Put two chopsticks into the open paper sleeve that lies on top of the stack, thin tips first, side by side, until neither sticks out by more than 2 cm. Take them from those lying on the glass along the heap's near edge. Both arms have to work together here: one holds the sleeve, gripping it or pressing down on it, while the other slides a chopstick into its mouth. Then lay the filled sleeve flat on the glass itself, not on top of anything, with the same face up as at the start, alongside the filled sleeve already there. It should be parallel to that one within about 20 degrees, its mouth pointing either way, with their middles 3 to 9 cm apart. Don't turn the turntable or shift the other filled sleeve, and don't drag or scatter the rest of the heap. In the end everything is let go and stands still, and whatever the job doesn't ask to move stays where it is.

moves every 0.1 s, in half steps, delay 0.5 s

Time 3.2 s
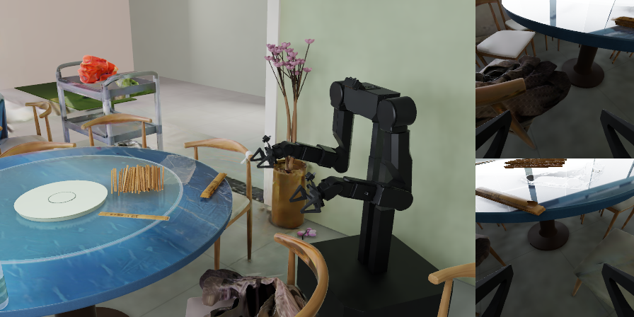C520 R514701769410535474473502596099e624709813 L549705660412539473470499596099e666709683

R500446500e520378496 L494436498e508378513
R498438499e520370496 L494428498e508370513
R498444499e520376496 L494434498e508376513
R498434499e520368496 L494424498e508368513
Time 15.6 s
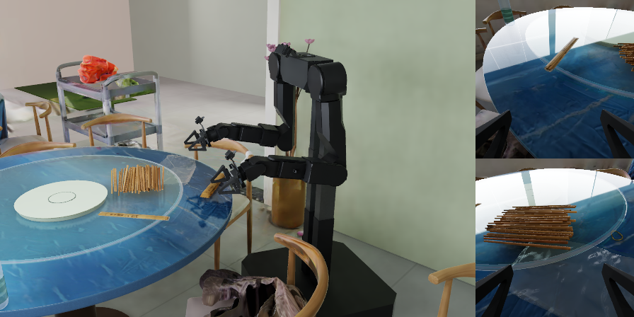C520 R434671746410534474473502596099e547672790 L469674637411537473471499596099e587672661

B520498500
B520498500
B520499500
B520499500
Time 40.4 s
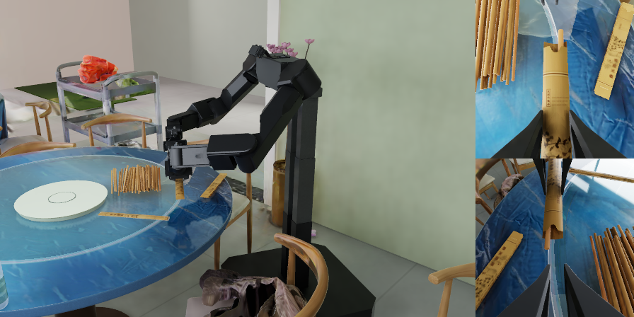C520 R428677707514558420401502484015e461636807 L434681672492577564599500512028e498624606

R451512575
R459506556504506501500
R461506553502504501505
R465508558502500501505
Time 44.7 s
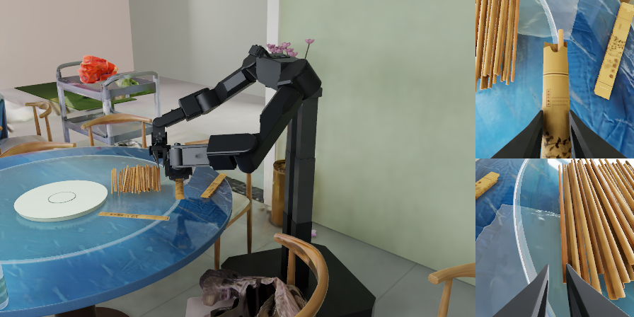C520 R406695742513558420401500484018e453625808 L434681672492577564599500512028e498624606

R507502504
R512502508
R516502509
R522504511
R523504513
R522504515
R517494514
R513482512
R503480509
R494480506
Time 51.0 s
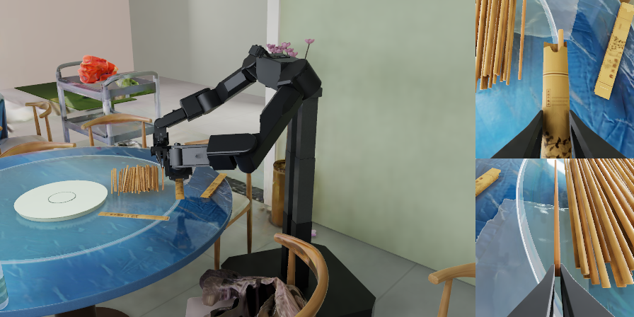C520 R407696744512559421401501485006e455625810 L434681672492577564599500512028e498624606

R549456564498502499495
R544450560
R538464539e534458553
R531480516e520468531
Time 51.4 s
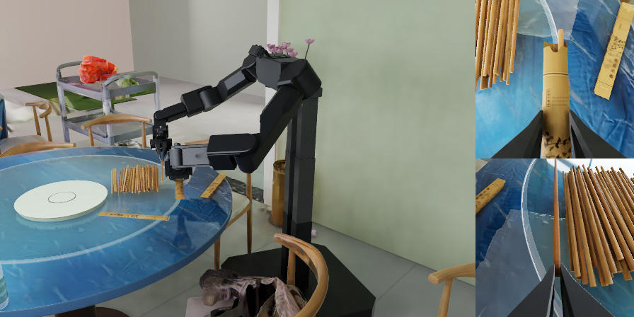C520 R408685747511559420401500486006e458622817 L434681672492577564599500512028e498624606

R532494504
R527490502
R527494506
R528498511
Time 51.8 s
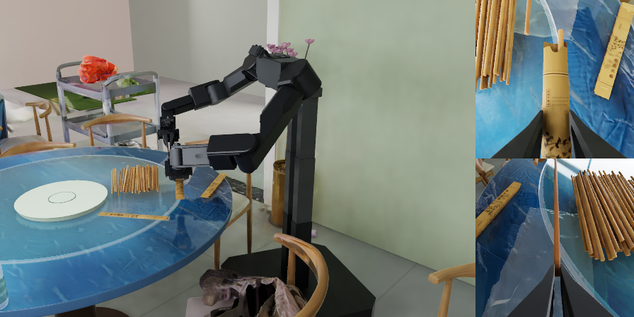C520 R415678758509558419401500489006e465617827 L434681672492577564599500512028e498624606

R527494508
R520494504
R513496504
R510496501
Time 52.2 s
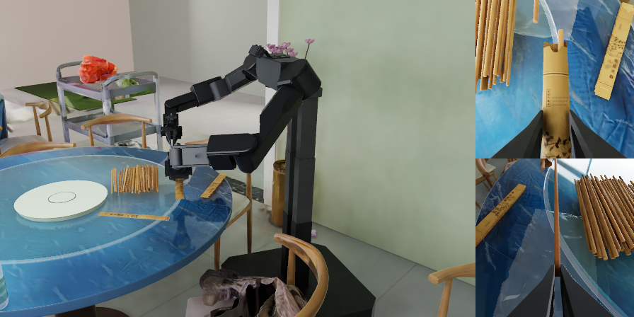C520 R419677759510559420401499487006e468614831 L434681672493577564599500512028e498624606

R510496503
R510496501
R510496503
R506496502
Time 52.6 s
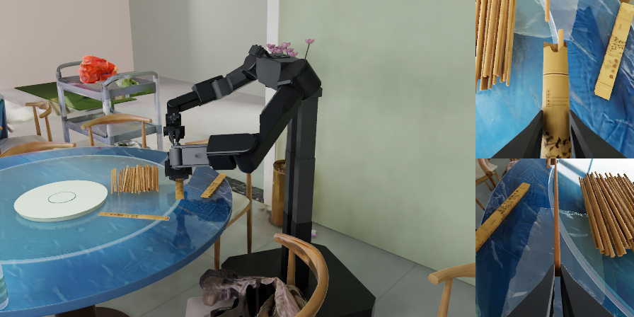C520 R421677760510559420401500487006e469613832 L434681672493577564599500512028e498624606

R502494501
R500494500
hold
hold
hold
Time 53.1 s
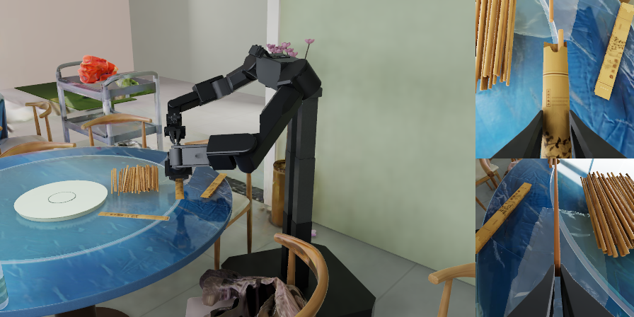C520 R422677760511559420401501487006e470613833 L434681672493577564599500512028e498624606

L500496506
L500494513
L500492519
L504492522
L504490526
L504490528
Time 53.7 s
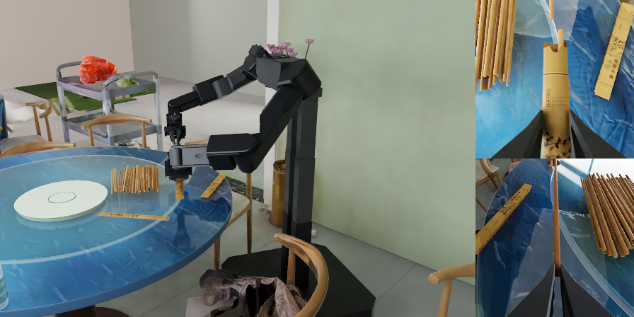C520 R422677760511558419401501487006e470613833 L434681672492577563599500512028e498624606

L502490528
L502490528
L504486522
L503480518
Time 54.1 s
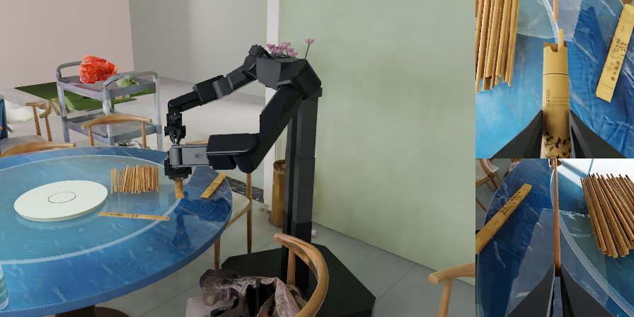C520 R422677760511558419401501487006e470613833 L433681673492577563599500514028e498624606

L502482515
L501482511
L499480510
L498480512
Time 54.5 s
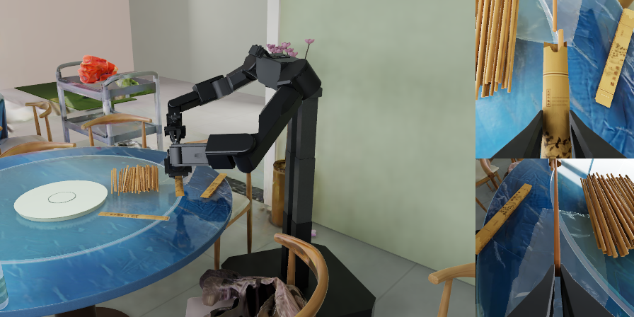C520 R422677760511558419401501487006e470613833 L433680676492577563599499514028e497624607

L496482511
L495482515
L494484519
L495484524
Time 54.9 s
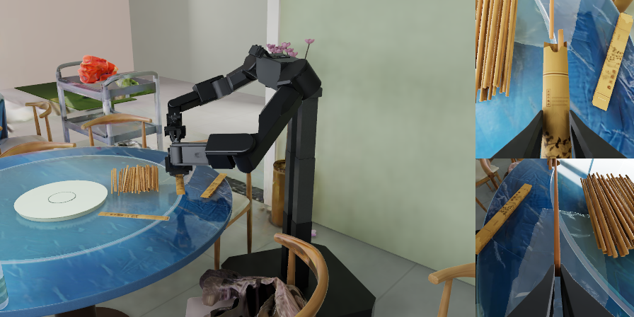C520 R422677760511558419401501487006e470613833 L434679678493577564599498513028e497624607

L494484527
L495484522
L496486520
L496486520
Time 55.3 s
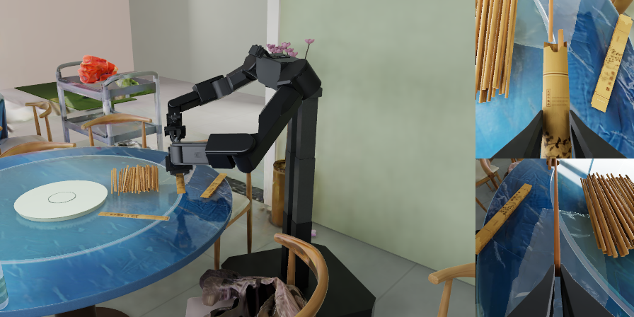C520 R422677760511558419401501487006e470613833 L434679678493577563599498514028e497625608

L496486520
L497486524
L497486529
R501498496 L498486527
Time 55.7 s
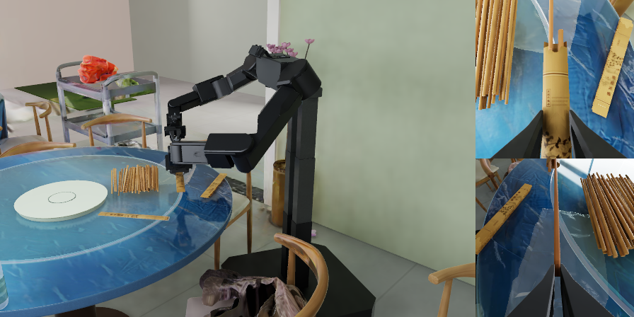C520 R422677760511558419401501487006e470613833 L434678681493577563599499513028e496625609

R501498496 L500500500500500500500
R501498496 L500500500
hold
L499496502
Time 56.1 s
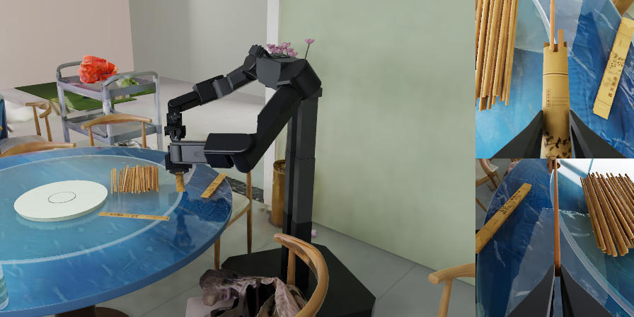C520 R422677760511559420401500487006e470613833 L433679682492578563599499514028e495625609

L499496502
L502496482501502503500
L504496461501504503500
L500496466
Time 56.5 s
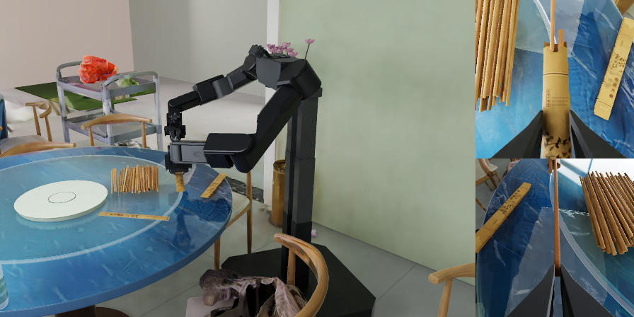C520 R422677761510559420401500487006e470613833 L433679682492578562599499514028e495625609

L495510461
L494512465499500502500
L494508467
L493510469
L493514475
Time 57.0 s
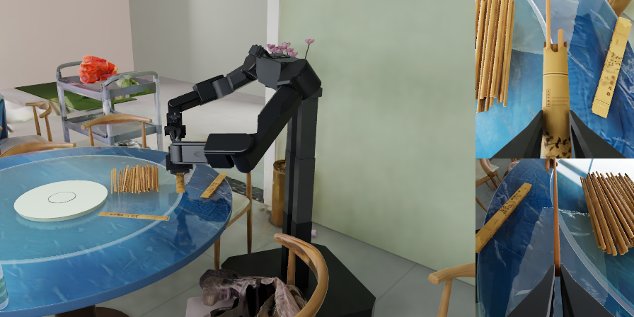C520 R422677761511558420401500487006e470613833 L435679679493577564599499512028e496625608

L496514480
L498514480
L500502494
L499492502
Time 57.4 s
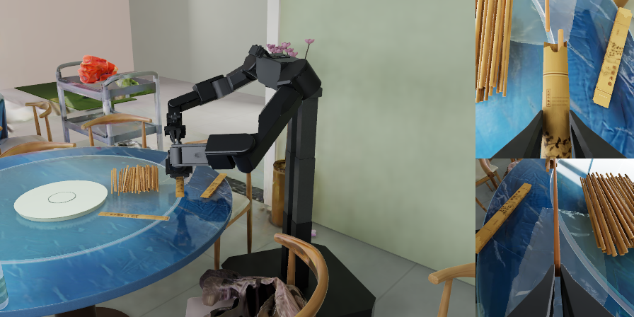C520 R422677760511558420401500487006e470613833 L434681676493577564599500510028e497624607

L499490504
L499492502
L499494502
L499494502
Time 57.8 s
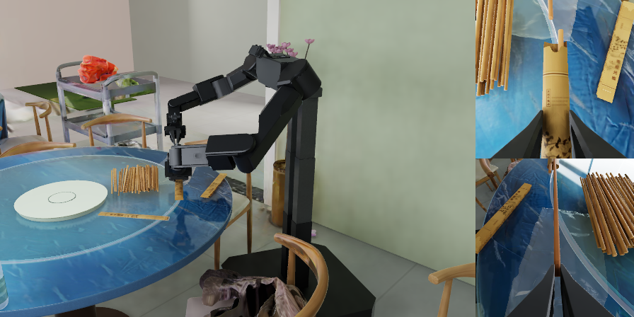C520 R422677760511558420401500487006e470613833 L434683674493577563599501510028e497625607

L499494502
L500494500
L499494502
L499494502
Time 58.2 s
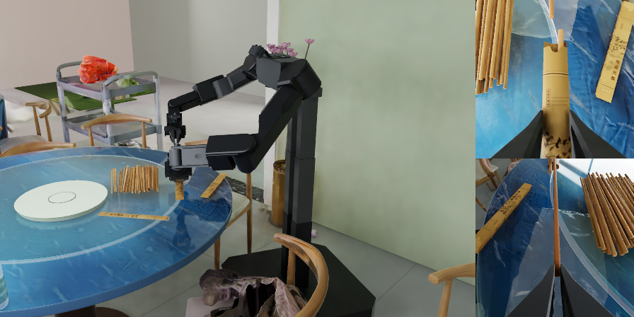C520 R422677760511558420401500487006e470613833 L434683674493577563599500511028e497625607

L500494500
L500496500
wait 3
L501494504
L501490509
L500490513
L501494509
L499494510
L500490513
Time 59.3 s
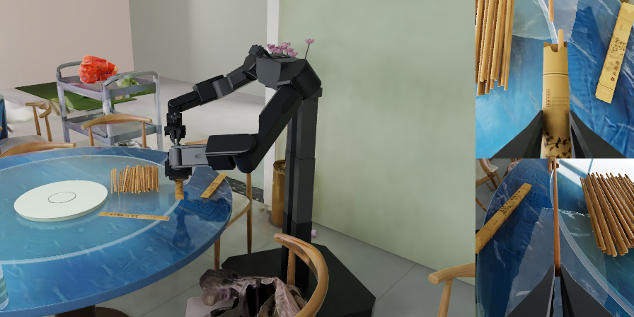C520 R422677760511558420401500487006e470613833 L434682674493577564599500511028e497625607

L499488516
L498490514
L499490510
L499486510
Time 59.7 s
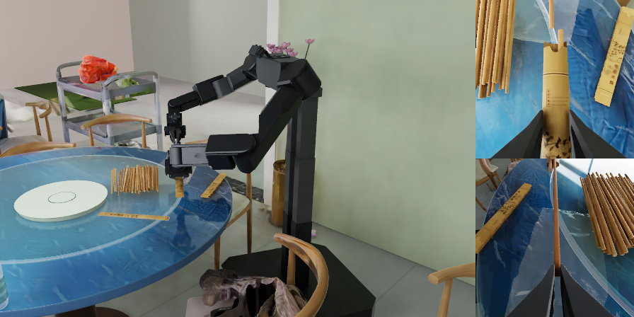C520 R422677760511558420401500487006e470613833 L434681676493577564599500512028e497625607

L499484510
L497484510
L496482507
L493484508
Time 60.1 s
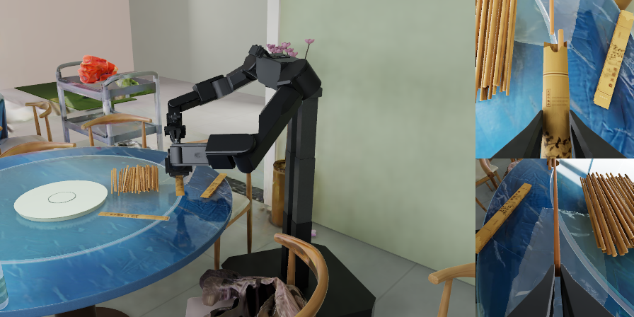C520 R422677760511558420401500487006e470613833 L434680677492577564599499513028e497625607

L495486509
L495490511
L495492515
L493494521
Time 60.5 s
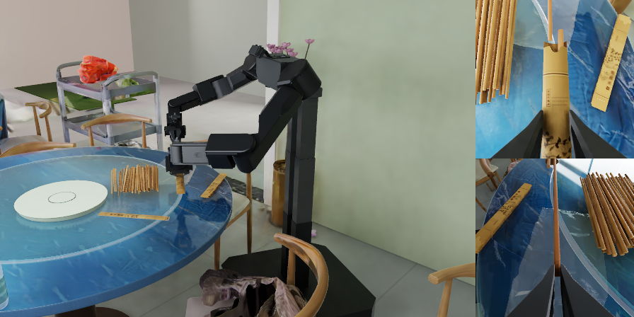C520 R422677760511558420401500487006e470613833 L434678678493576564599499512028e497624607

L494494525
L496494528
L497494524
L498494520
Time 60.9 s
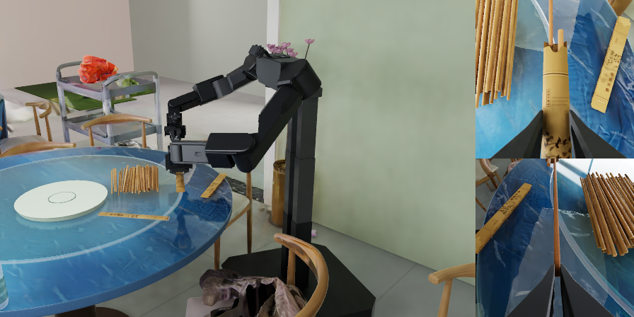C520 R422677760511558420401500487006e470613833 L434677679492577564599499513028e497624608

L497494522
L497496524
L498496520
L500496515
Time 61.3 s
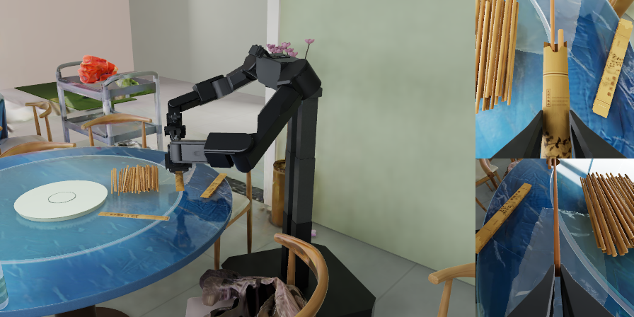C520 R422677760511558420401500487006e470613833 L433677682492577564599499513028e495625609

L500496508
L500496506
L498494506
L498494506
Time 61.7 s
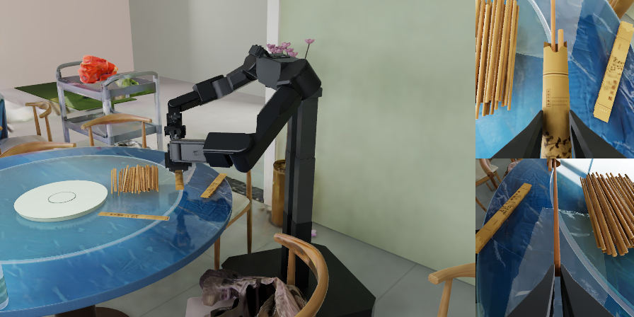C520 R422677760511558420401500487006e470613833 L433677684492577564599500513028e495625610

L497494503
L499496502
hold
hold
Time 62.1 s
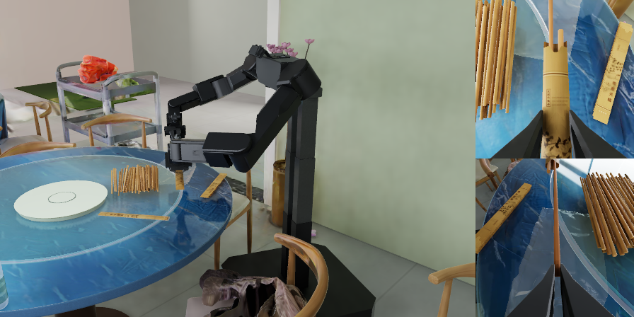C520 R422677760511558420401500487006e470613833 L433677685493577564599499512028e494625610

hold
R509494471502504501495
R515488444502506501495
R526488451
R523492446
R520494437
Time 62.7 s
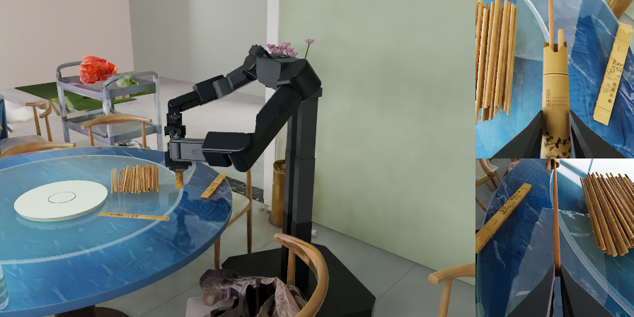C520 R422677760511558420401500487006e470613833 L433677685493577564599500511028e494625611

R523492432497498497495
R521492431
R517494430
R517492417
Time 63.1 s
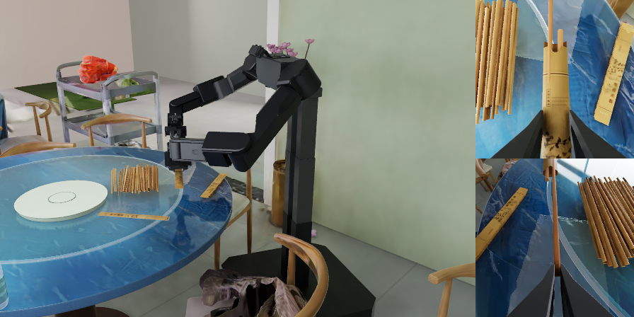C520 R423675753507561421400499491006e470615832 L433677685492577563599500512028e494625611

R511488443
R508486446
R507490435
R513486416
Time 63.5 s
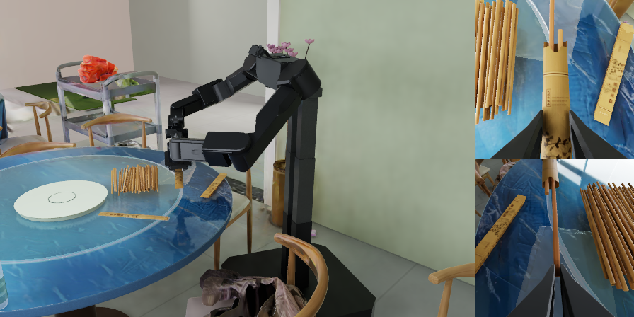C520 R425676740507561421400501492006e468618829 L433677685492577563599500512028e494625611

R513486439
R510486447
R506488439e490526465
R509486438e490526465
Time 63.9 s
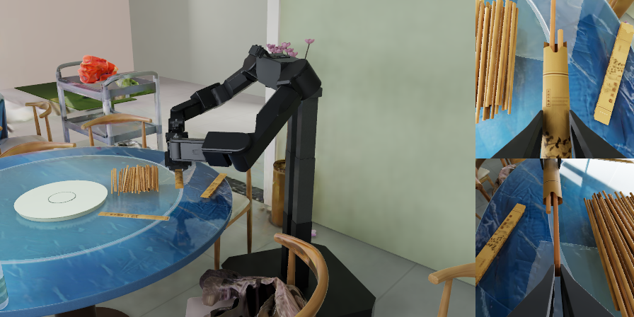C520 R426677729507561421400500492006e465623824 L433677685492577563599500512028e494625610

R510484440
R506486454
R503486470497500501514
R504484480496498501509
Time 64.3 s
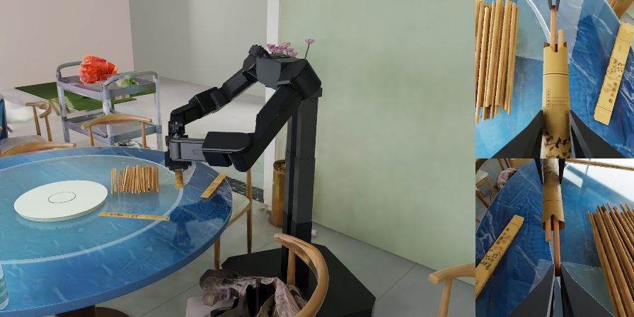C520 R428677718507562422400500491006e463628818 L433677685492577563599500512028e494625610

R502488494498498499507
R499488497
R499488497
R499490497
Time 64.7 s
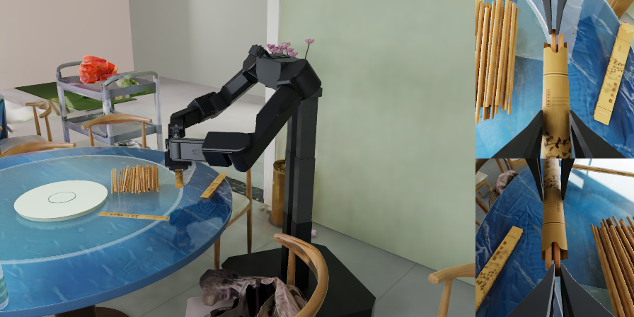C520 R429676708508560421400500491007e461632812 L433677685492577563599500512028e494625610

R500478500
R501466504
R497472529
R490486560
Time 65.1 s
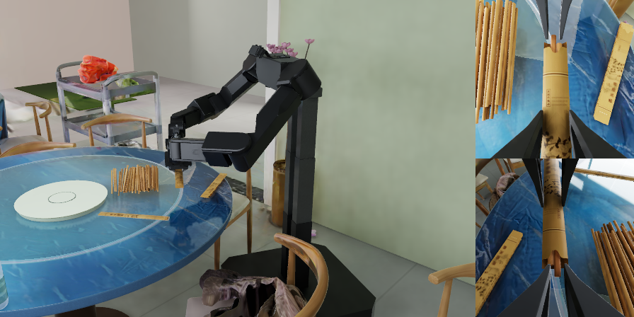C520 R429676708508560420400500491015e461632811 L433677685492577563599500512028e494625610

R485510569504504501495
R485520556502504501495
R495532522502504501495
R499534497504504499500
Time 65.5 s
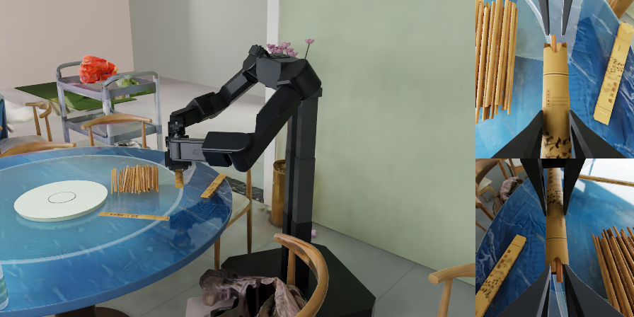C520 R430671708510559420401501489015e461630813 L433677685492577563599500512028e494625610

R502520480
R503510471
R501506475
R501508490
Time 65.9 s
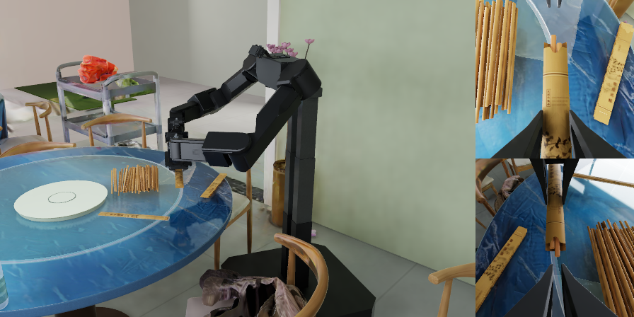C520 R429673716509559420401499489007e462628817 L433677685492577563599500512028e494625610

R500506492
R499506489
R500506485
R501504484
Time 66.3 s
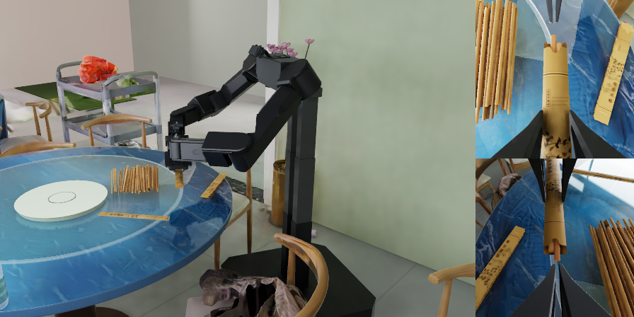C520 R429674712508559420401500489004e462630815 L433677685492577563599500512028e494625610

R498504487
R497502489
R497502495
R496502499
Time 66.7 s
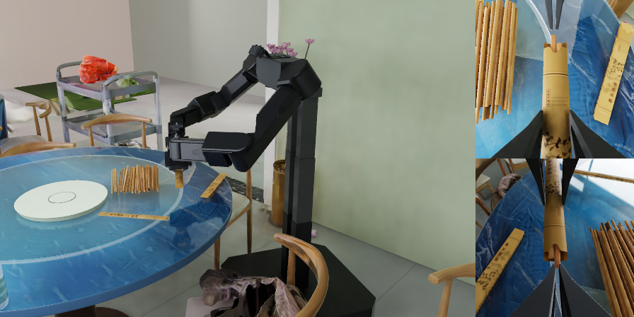C520 R430675710509559420401500489004e461631813 L433677685492577563599500512028e494625610

R495504503
R496502501
R496502501
R497504503
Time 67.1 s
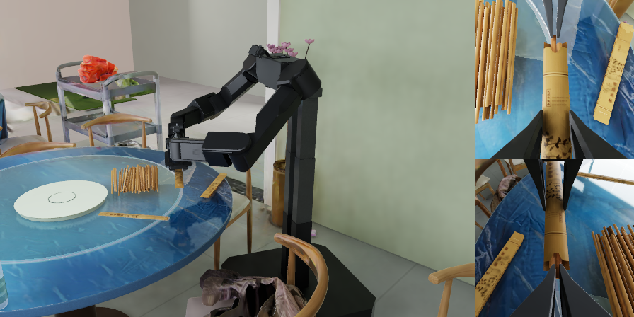C520 R430675707509559420401500489004e461632811 L433677685492577563599500512028e494625610

R497502501
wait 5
R499498510
R498496520
R495496528
R494494532
R495494528
R498498520
R499504516
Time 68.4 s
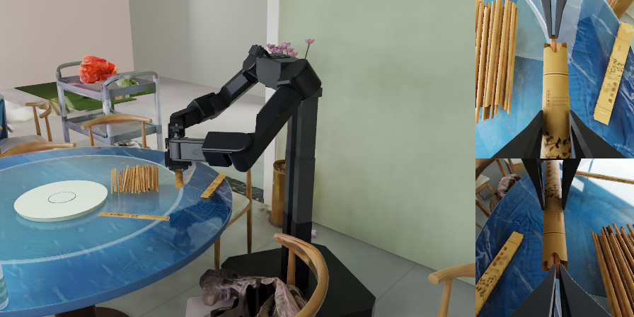C520 R430675708509559420401500489004e461632812 L433677685492577563599500512028e494625610

R498504514
R498504508
R500504500
hold
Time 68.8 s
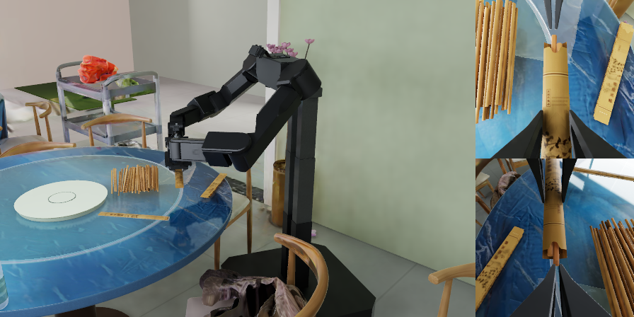C520 R429675711508560421401500489004e461630813 L433677685492577563599500512028e494625610

R501502504
R503500503
R503500503
R503500503
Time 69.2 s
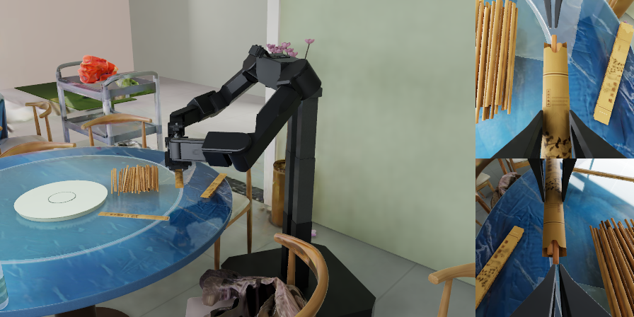C520 R429675712509560420401499489004e461630814 L433677685492577563599500512028e494625610

R503500503
R503500503
hold
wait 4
R502498494
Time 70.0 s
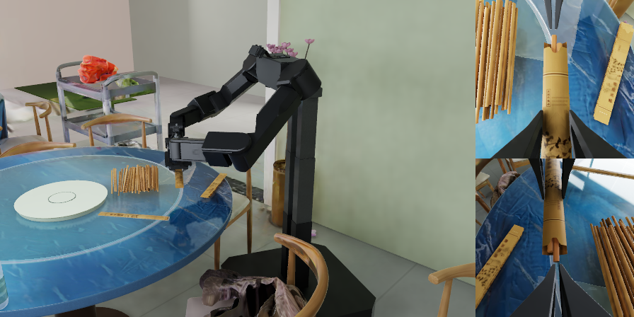C520 R429676712508560420401500489004e461630814 L433677685492577563599500512028e494625610

R502500488
R503500484
R504500480
R504500480
R504502480
R504500487
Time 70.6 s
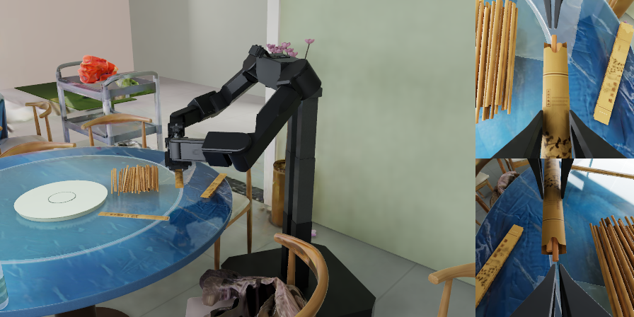C520 R428676712508560421400500490004e461631814 L433677685492577563599500512028e494625610

R502500492
hold
hold
hold
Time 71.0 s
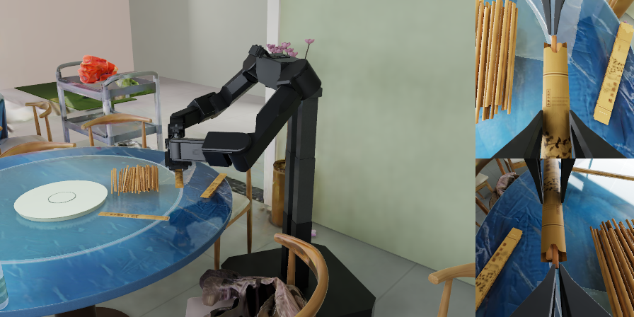C520 R429676709508560420400500490004e461632812 L433677685492577563599500512028e494625610

R501500496
R501498496
hold
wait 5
R495484522
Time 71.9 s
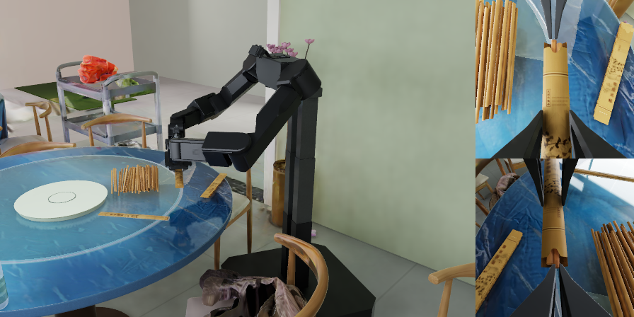C520 R429676708508560420401500490004e461632812 L433677685492577563599500512028e494625610

R495472544
R496462566
R500458575
R502462553
R511468552 L484502483500486500500
R519470560 L468504467500474500500
R515472559 L475506467503476499500
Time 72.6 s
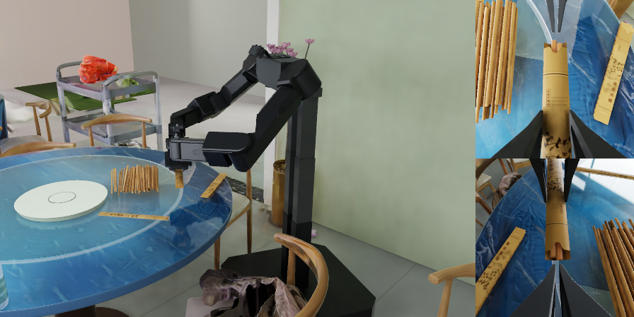C520 R430675715509561421401501489004e462629815 L433677685492577563599500512028e494625610

R504480535 L473512458501472498500
R505486504 L464516453501464498500
R510488495 L460516446501460498500
R508490496 L460518441501460496500
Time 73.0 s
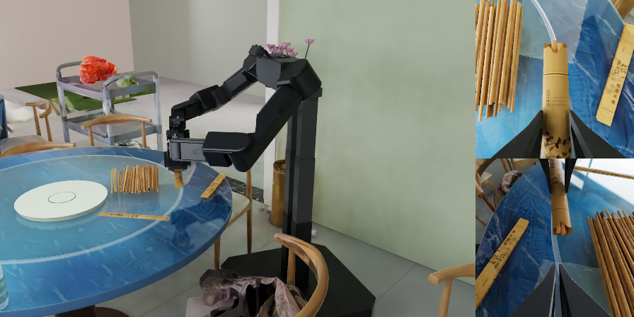C520 R431670725509560421401500489004e465623823 L429676683487577563598501519028e495625610

R508490496 L461518442501460496500
R508490496 L459518443501460498500
R505492497 L461518444501460498500
R503494499 L461520444501460496500
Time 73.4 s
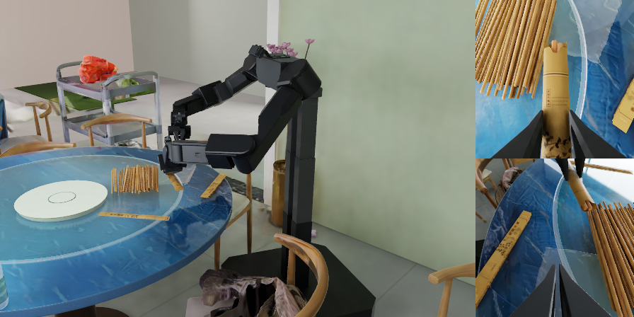C520 R430669731507562422400499491004e467620828 L422677676472576559591502540028e497627609

R500496500 L460520446501462498500
L460520448501462498500
L459518456503462497500
L460518460503462499500
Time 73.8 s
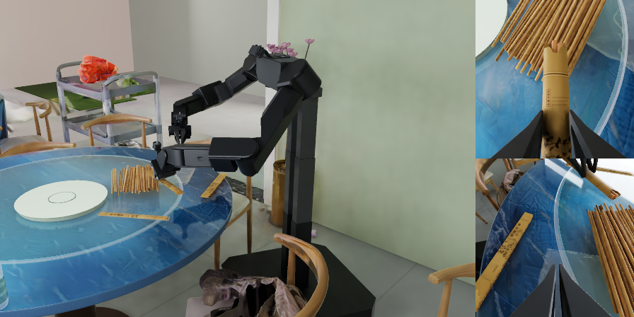C520 R431668730508561421400500490004e468620828 L412679667457576550577501564028e500629608

L459520458501462498500e494524527
L461522457503462497500
L462524461505462497500
L468526463501464496500
